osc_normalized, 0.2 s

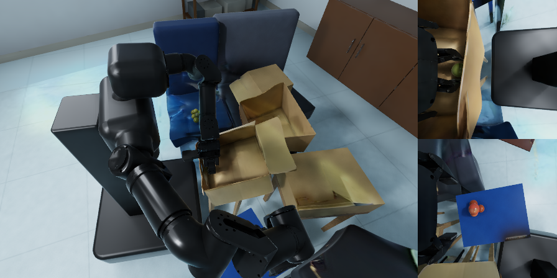R 352 -483 215, 0 0 -100, -3 100 0, 105. L 272 -33 117, 1 0 -100, 14 99 0, 49. Camera 110 -566 1126, 17 57 -80, 96 -28 0

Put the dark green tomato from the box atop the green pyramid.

[0.000, 0.000, 0.000, 0.000, 0.000, 0.000, -1.00, -0.007, -0.003, 0.004, -0.008, 0.012, 0.011, 0.37]
